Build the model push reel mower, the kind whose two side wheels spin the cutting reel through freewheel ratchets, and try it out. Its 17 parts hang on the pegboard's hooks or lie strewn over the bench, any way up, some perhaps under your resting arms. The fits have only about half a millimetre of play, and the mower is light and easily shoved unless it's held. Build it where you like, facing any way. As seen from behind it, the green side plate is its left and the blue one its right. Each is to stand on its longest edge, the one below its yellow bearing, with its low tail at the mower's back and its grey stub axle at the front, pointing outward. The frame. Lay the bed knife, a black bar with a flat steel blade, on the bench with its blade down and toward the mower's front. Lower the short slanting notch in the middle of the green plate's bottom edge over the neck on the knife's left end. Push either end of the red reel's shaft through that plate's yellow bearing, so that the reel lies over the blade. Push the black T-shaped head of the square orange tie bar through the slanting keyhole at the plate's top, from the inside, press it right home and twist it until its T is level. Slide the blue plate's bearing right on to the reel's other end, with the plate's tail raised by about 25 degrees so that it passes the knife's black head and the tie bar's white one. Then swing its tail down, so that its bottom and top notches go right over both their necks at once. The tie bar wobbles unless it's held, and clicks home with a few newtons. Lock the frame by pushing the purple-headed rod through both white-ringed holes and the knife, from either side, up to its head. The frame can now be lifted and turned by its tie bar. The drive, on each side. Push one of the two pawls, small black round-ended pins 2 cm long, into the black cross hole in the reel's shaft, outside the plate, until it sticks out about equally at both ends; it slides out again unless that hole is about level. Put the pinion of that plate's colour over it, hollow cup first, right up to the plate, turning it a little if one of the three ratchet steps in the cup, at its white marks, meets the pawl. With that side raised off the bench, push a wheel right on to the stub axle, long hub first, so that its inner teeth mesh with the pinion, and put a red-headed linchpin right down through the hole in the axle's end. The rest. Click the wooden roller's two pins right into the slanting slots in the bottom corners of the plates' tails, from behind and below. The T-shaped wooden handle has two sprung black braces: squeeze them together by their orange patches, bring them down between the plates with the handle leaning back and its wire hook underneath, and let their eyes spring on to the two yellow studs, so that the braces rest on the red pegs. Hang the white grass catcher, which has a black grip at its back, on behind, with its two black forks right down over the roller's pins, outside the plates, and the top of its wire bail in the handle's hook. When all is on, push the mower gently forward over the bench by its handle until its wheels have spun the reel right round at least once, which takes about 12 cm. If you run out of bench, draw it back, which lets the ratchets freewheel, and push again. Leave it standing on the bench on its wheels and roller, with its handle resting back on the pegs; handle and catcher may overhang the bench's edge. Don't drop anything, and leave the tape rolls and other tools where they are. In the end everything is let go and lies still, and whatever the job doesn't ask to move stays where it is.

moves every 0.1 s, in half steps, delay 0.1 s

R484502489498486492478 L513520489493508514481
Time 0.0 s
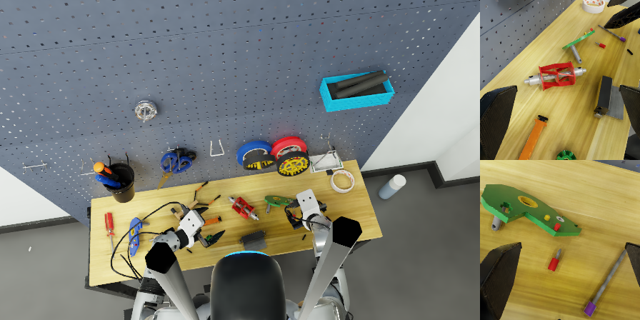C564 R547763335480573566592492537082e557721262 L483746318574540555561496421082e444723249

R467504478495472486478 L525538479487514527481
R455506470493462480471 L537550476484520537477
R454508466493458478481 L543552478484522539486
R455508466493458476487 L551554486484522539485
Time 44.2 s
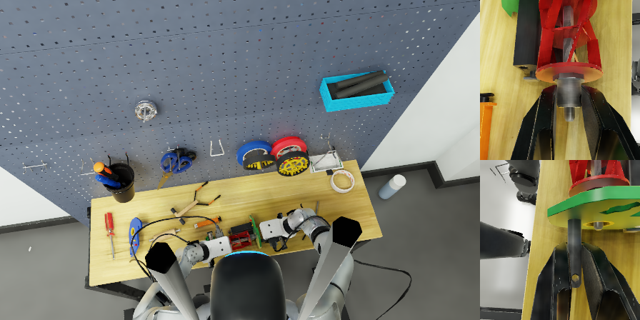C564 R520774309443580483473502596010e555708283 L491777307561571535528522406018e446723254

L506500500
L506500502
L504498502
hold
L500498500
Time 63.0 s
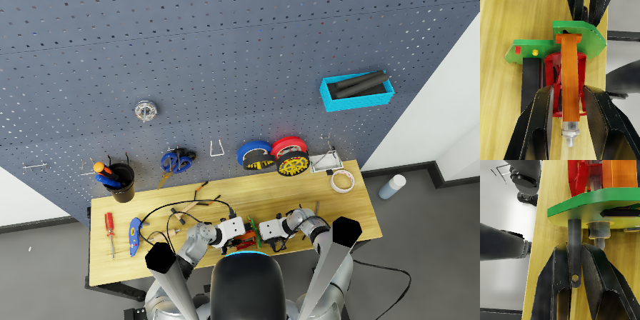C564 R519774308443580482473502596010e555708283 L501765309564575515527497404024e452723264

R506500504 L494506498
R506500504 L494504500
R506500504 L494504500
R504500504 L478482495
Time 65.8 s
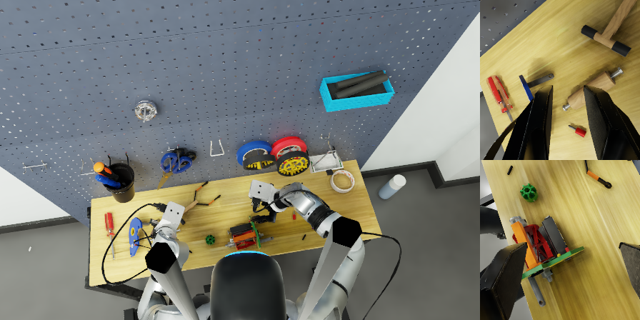C564 R508745327436577504523513596073e559695289 L440757319472581552586545477024e448724258

R490486506500506504500 L433522511505466524500
R492492504 L454520504503474516500
R492492504 L456522502503476518500
R494494502 L456520502503476518500
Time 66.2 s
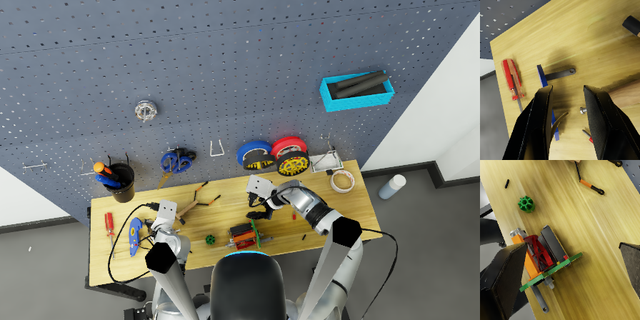C564 R506743329436577506527515595073e558694290 L431760320455576547584554493024e455726260

R494494502 L460526502503476516500
R494496502 L468514501501484514500
R496498500 L478514501502488510500
L482510503502490510500
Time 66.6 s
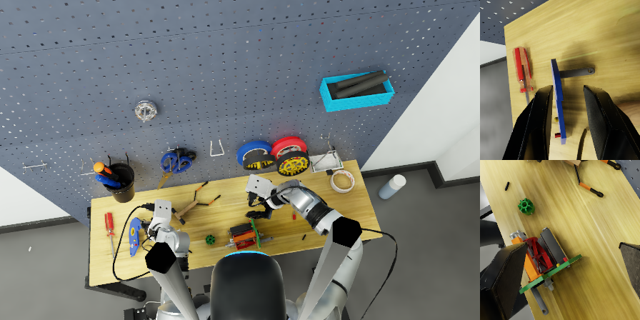C564 R506742329436576507527514595073e558694290 L425764321443571542579561506024e460726262

L484512503502490508500
L488514501500490506500
L488512503502492506500
L490512504502492506500
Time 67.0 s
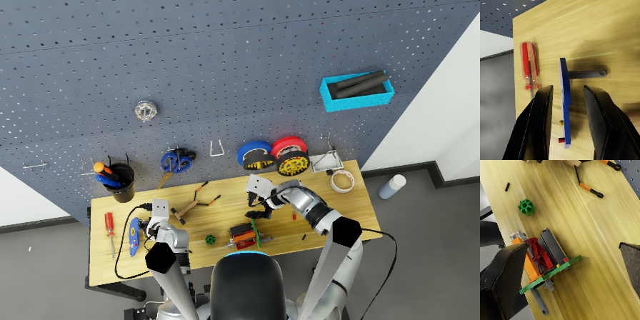C564 R506742329435576507527514595073e558694290 L422766321438568539577563511024e461726264

L490512504502492506500
L494508504500496504500
L500504504
L504500504
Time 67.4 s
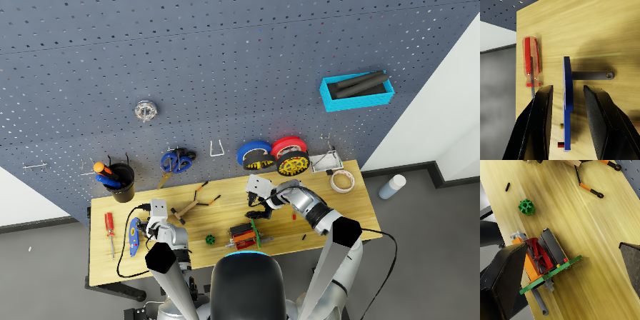C564 R506742329435576507527514595073e558694290 L420768321435567535575565515024e462725266

L502498504
L502498506
L504496506
L502498504
L502498502
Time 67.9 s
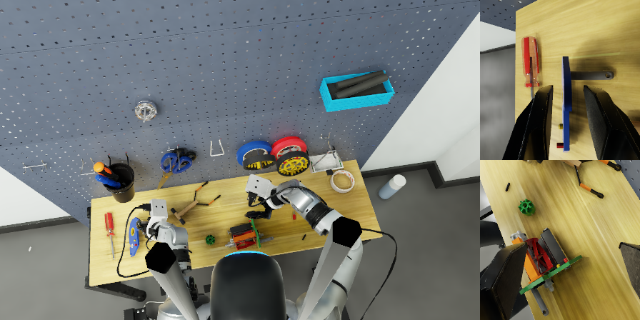C564 R506742329435576507527514595073e558694290 L421768321435567536574565515024e462725267

hold
hold
hold
hold
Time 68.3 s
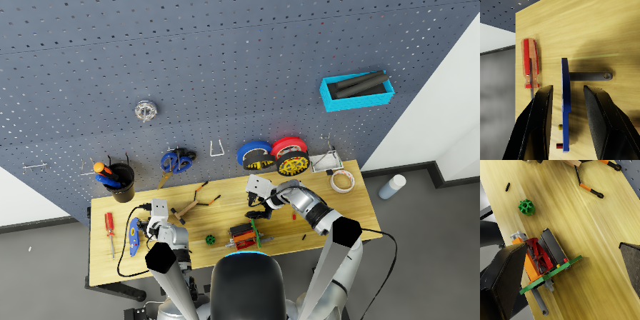C564 R506742329435576507527514595073e558694290 L421768322435566536574565515024e462725266

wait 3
L492508498500500498500
L488512497502502496500
L486516497
L488518499
L490518502
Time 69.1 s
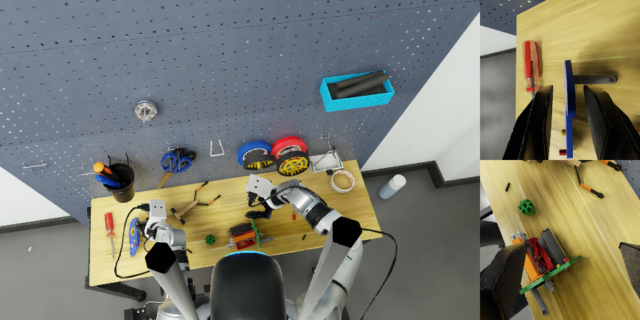C564 R506742329435576507527514595073e558694290 L419769322435566538575565514024e461725266

L488518503
L492510506
L494508504
L496506502
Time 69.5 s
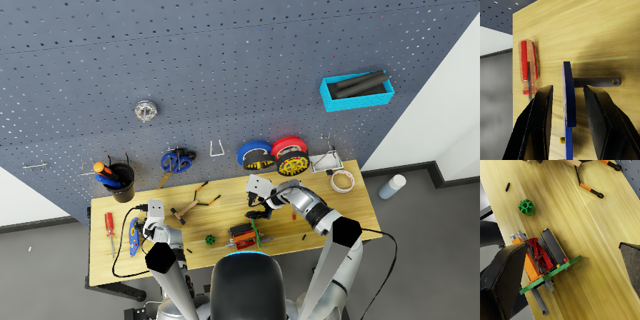C564 R506742329435576507527514595073e558694290 L417771322436566538575565514024e460724267

L496504502500498496476
L498502502500498496476
L498500502500498498489
hold
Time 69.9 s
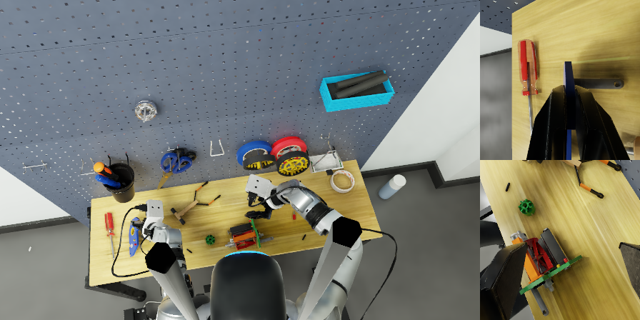C564 R506742329435576507527514595073e558694290 L417771322436567538575565514006e460724268

L500502500500500498495
L500502500500500498495
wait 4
L508478494502508502495
L514454491502516506495
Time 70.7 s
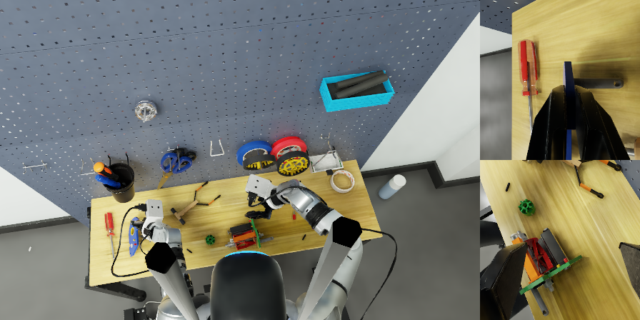C564 R506742329435576507527514595073e558694290 L417771322436567538576564514006e460724267

L521440483503528516495
L527434487507538524495
L529434485509542526495
L533434485511544527495
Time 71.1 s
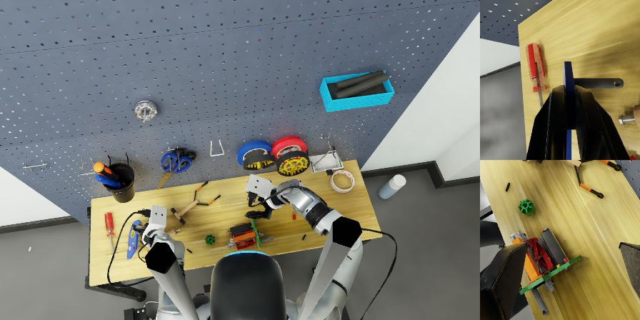C564 R506742329435576507527514595073e558694290 L421765318440563549573568502006e458727256

L537438486511544525495
L539440488511544525495
L541446488511544525495
L541450486511542525495
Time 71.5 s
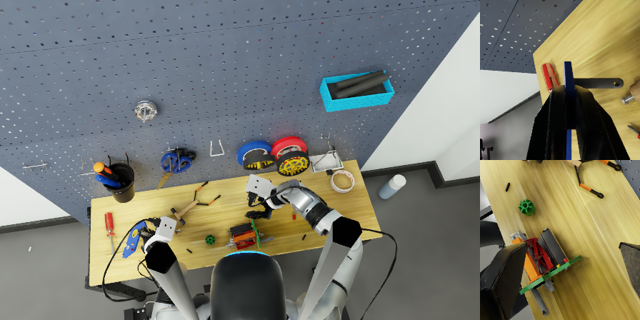C564 R506742329435576507527514595073e558694290 L427756314448554566562577486006e453727242

L548456490511544523495
L548460492511542525495
L552466494511542525495
L554472492511542525495
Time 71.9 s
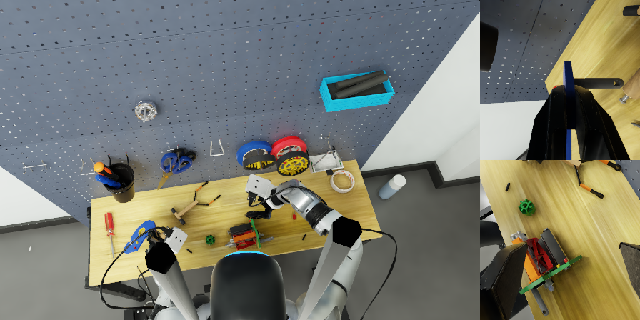C564 R506742329435576507527514595073e558694290 L435751312461546580547584474006e449724233

L560478495511542523495
L564484499511542523495
L570492501511542523495
L570498499509542524495
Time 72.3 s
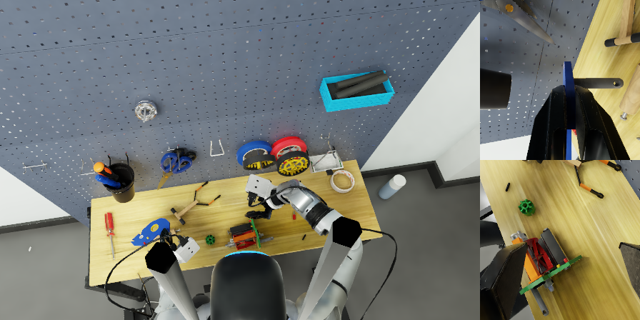C564 R506742329435576507527514595073e558694290 L447748312479538590529590469006e446720229

L572508497507542524495
L574508501507542524495
L574506503509542522495
L576506503509542522495
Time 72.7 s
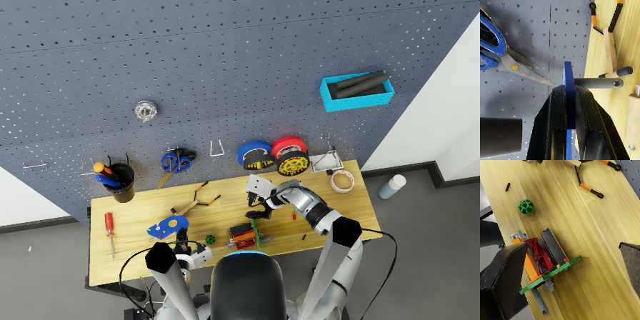C564 R506742329435576507527514595073e558694290 L460750313499533594509594467006e444720231

L576506503507542522495
L578504504507542522495
L578504504507542522495
L576506503507542522495
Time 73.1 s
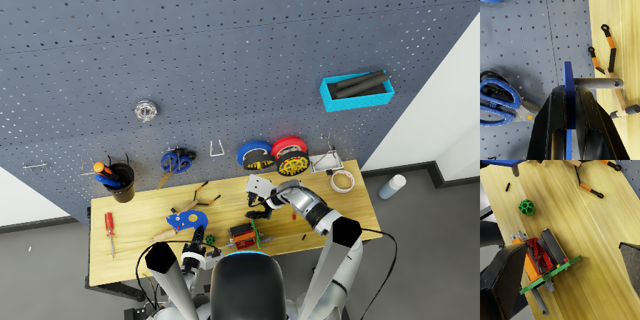C564 R506742329435576507527514595073e558694290 L474750315520530593490595472006e443721236

L578504504505542524495
L578504504505542524495
L578502506505542522495
L576504507505542522495
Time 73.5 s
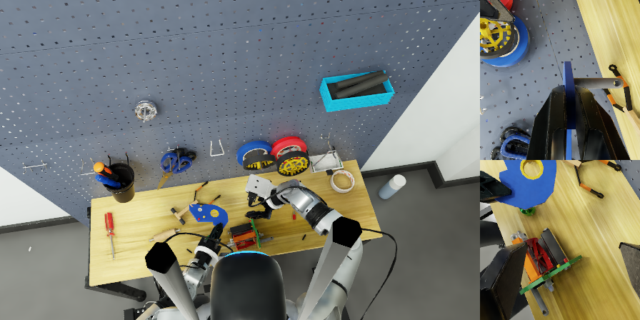C564 R506742329435576507527514595073e558694290 L490750317542531585468593482006e442722245

L572504505505540520495
L560504503505534516495
L550504500503526512495
L532502499502516506495
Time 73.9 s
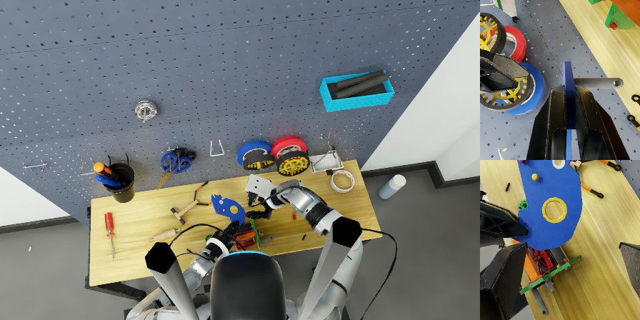C564 R506742329435576507527514595073e558694290 L500751318555534576456590492006e443722252

L526498501502512506495
L524496505504512504495
L526494505504512504495
L522496505504510504495
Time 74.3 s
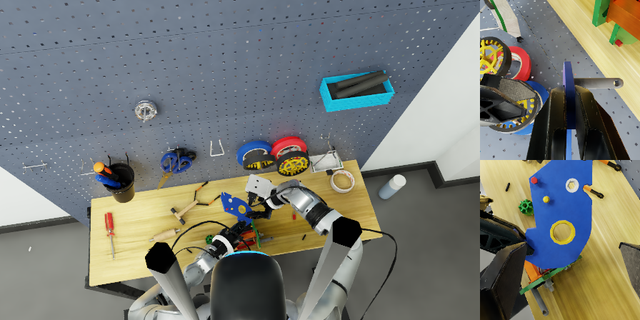C564 R506742329435576507527514595073e558694290 L504751318560536571451587496006e444722256

L520496503504508502495
L520494505504508502495
L520492505504508502495
L518492507504508502495
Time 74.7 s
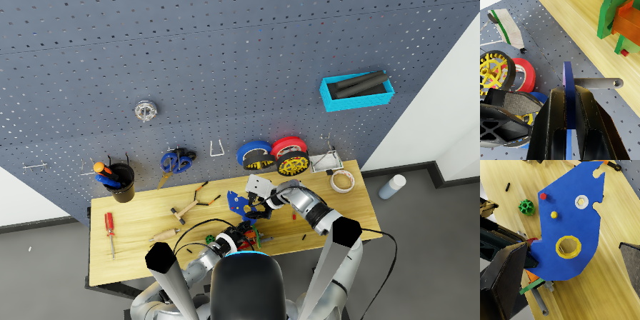C564 R506742329435576507527514595073e558694290 L508752318563538568449586500006e445722259

L512494505
L506494504
L504492504
L504490504
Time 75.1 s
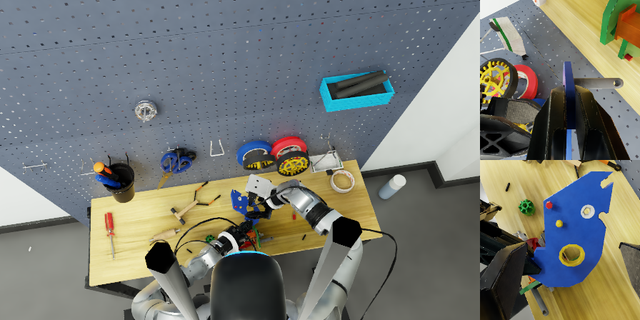C564 R506742329435576507527514595073e558694290 L509752318565539566447585502006e446721260

L504490504
L502490504
L502492504
L500492504
L500494504
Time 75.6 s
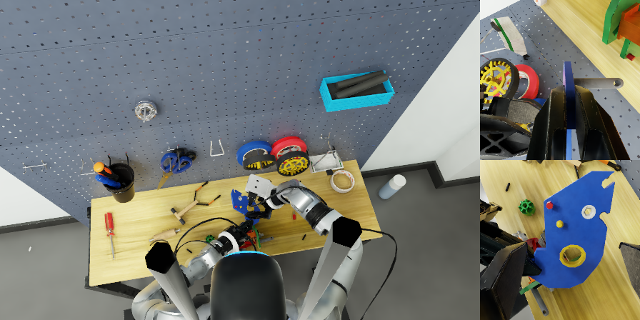C564 R506742329435576507527514595073e558694290 L509751319565538566447585503006e446721260

hold
hold
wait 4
R494508506
R490514510500500502500
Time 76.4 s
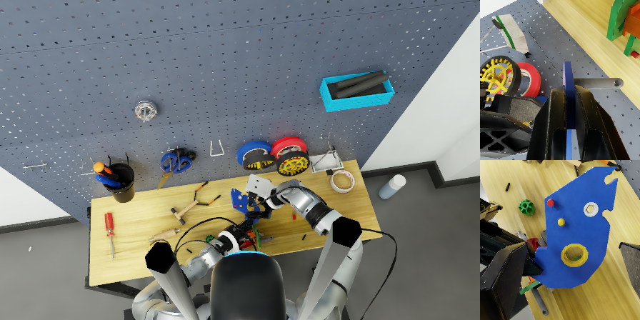C564 R505742329435576507527515595073e557694290 L509751319565537566448585503006e446721260

R491518514
R498512510
R498512504
R496512504
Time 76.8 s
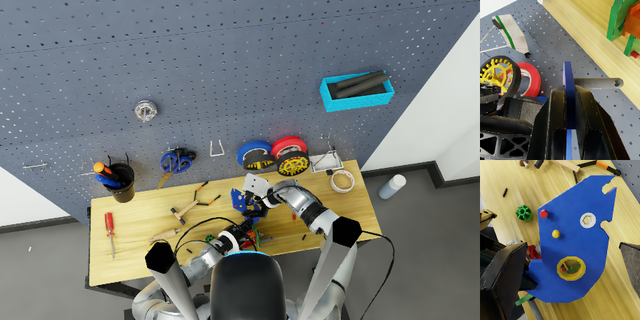C564 R503744330434575507527515595073e555696291 L509751319565537566448585503006e446721260

R494514504
R496516504500502498500
R498512502
R498512502
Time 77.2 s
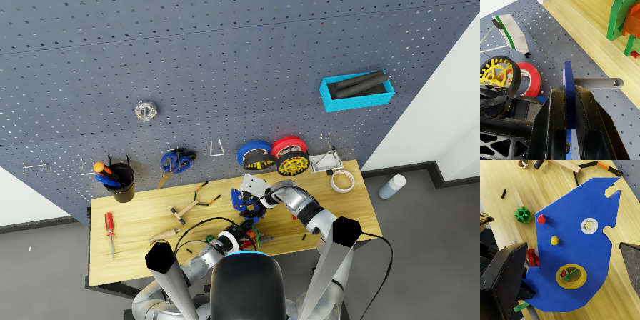C564 R501746331434574507527515595073e553697291 L509751319565537566448585503006e446721260

R500508502500500498472
R502506502500500498472
R504504500500500498484
R504504500500500498489
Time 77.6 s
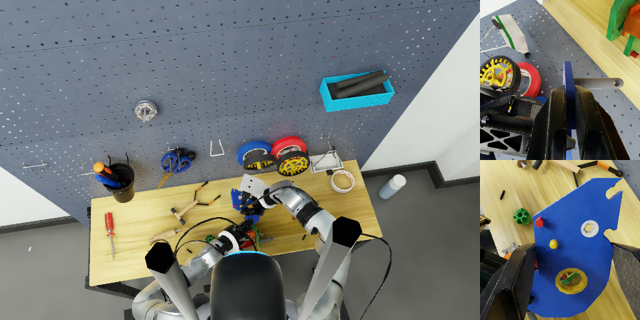C564 R501747331434574507528515595057e552698291 L509751319565537566448585503006e446721260

R504504500500500498489
R504502500502500498489
R504502500
R504502500
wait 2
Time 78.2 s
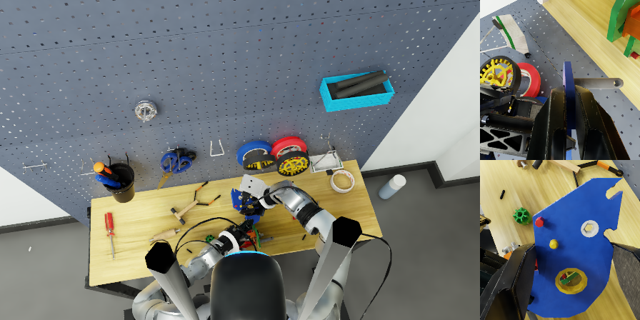C564 R501747331434574508528515595057e553698291 L509751319565537566448585503006e446721260

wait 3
L500500500500500500514
L500500500500500500513
L500500500500500500510
R496494500
R496494502
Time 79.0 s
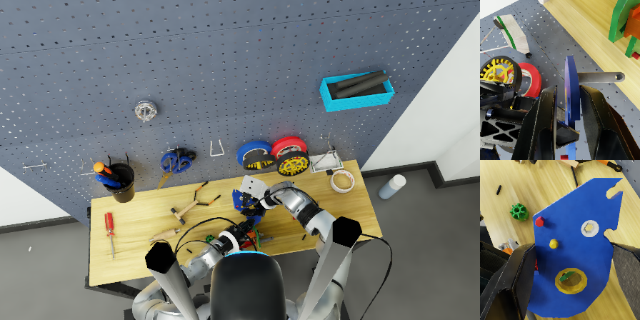C564 R502748331435576508528514595057e553698291 L510751319565537566448585503017e446722260

R496494502
R496494500
R496496502 L490496492
R496496500 L485494485
L483492481
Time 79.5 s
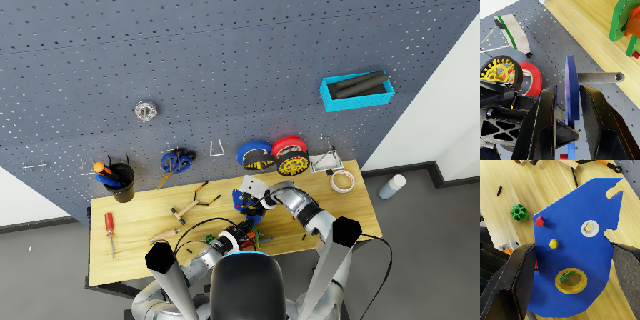C564 R502748331435575508528514595057e553698291 L509750318565537566448586503018e445721260

L488496489
L488496491
L488498489
L485498487
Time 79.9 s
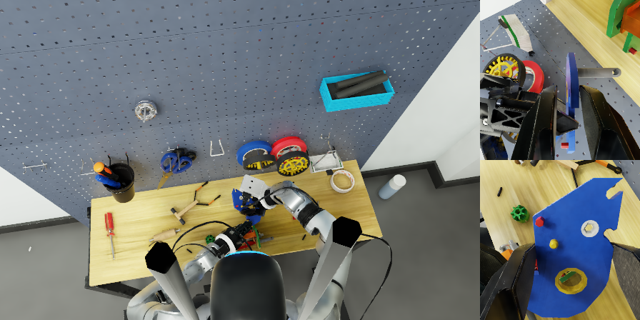C564 R502748331434575508528514595057e553698291 L507749316565536566449586504018e443720258

L487498487
L485498487
L490498492
L494500496
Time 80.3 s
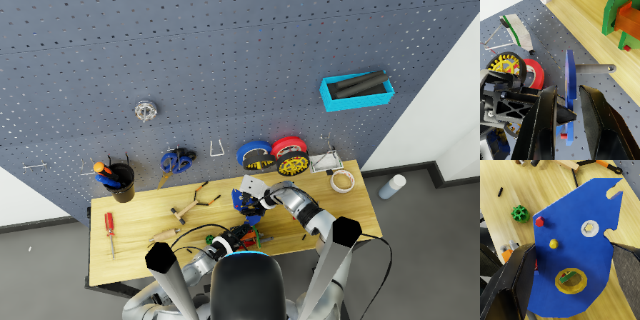C564 R501748331434575508528514595057e553698291 L505748314565536566449586504018e441720256

L496502498
L496504498
L494506498
L494506498
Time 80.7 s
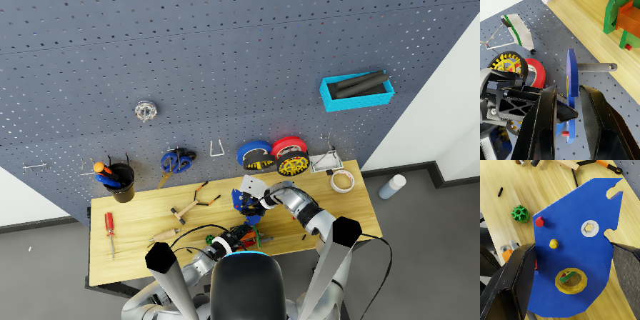C564 R501748331434575508528514595057e553698291 L505747314565536566449586504018e441719256

L496506498
hold
hold
R490492496493500512490 L479482487499498488500
R480484489489498522490 L459464474499496476500
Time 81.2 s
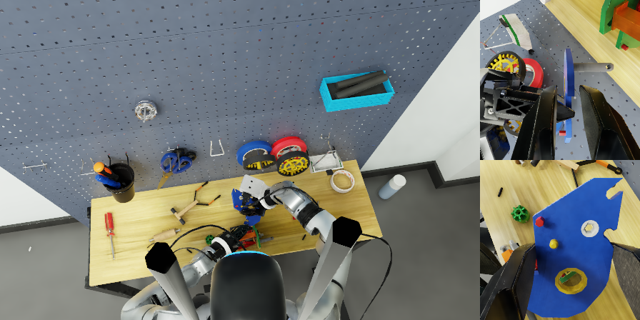C564 R501747331434575508528515595057e553698291 L504748314565537566449586503018e440719255

R478482489489498524490 L461454474501496474500
R477484485487498525490 L465446474501496468506
R471480483485498529490 L459444472502494462506
R479486485487500523490 L467460478501496472500
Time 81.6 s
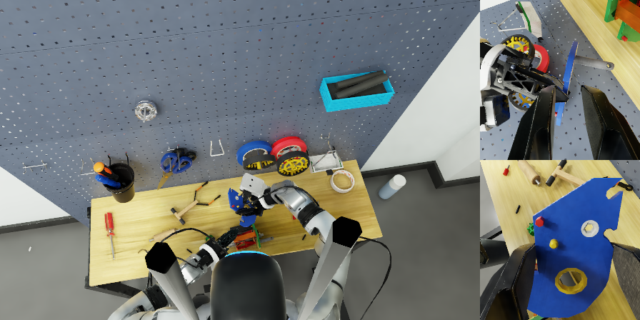C564 R497743329423564502524526594057e552699291 L495741307568526568464593499023e433713248

R477482485487500525490 L471466485503494468500
R473480483485498531490 L467472482504494464500
R469474481482498537490 L459492478500494460500
R467472480482498537490 L461504482500494460500
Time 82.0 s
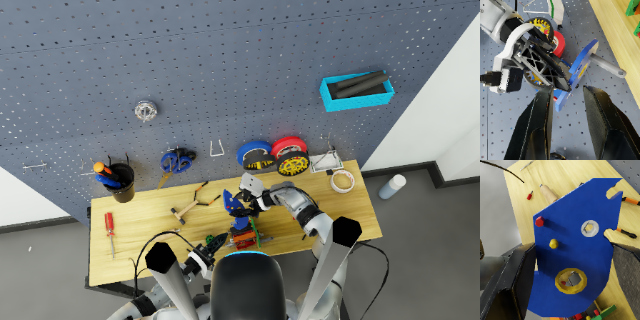C564 R492740326413550496518538591057e551702290 L489736304569511572485599500023e430710242

R467472478482500537490 L468514491498494458505
R469474481482500537490 L474518495498492460505
R481482487489500526490 L484516497497496474500
R482484489491498522490 L492514500497498478500
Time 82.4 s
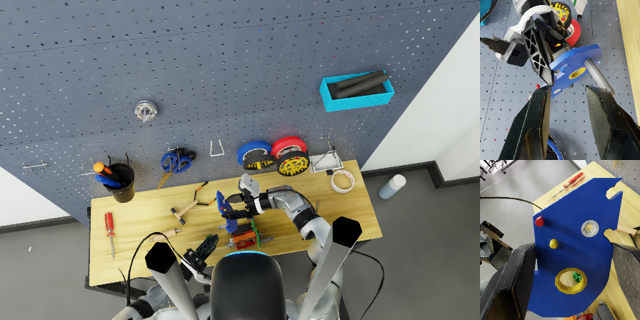C564 R487735323406533493510548587057e550704289 L485737304567496574505600500027e431711241

R483486487491498520490 L496512504497498478500
R483488487489498522490 L496516506495498478500
R487490487489500518490 L496514502495498482500
R494494492493500512490 L496514504497498482500
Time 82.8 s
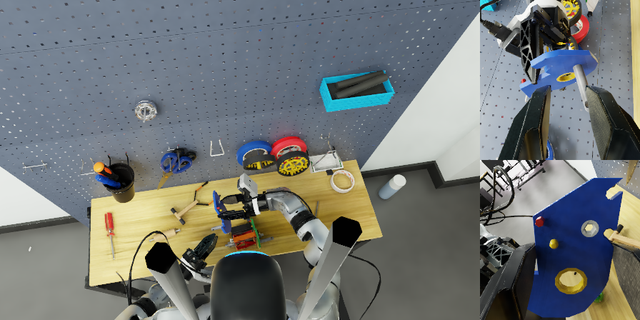C564 R484733322403521491504553585057e548706288 L483739305564488576518598500027e434714242

R496498494496500506490 L498514506497498478500
R496500494 L498516510497498476500
R496502494 L496516508495498480500
R498502494 L498512502497500488500
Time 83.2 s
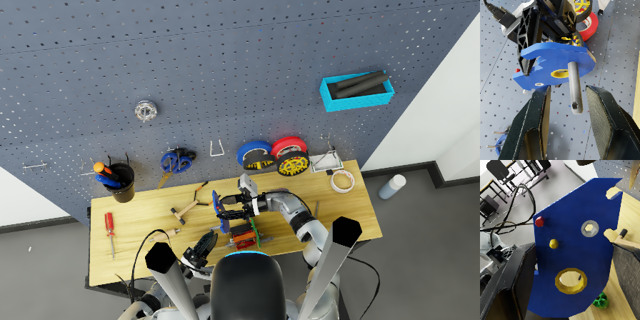C564 R484732322402518491503554584057e548707288 L483740307561480577530595501027e436717245

R498502494 L500508498496500494500
R498502494 L502506496
R498502496 L502504496
L502504496
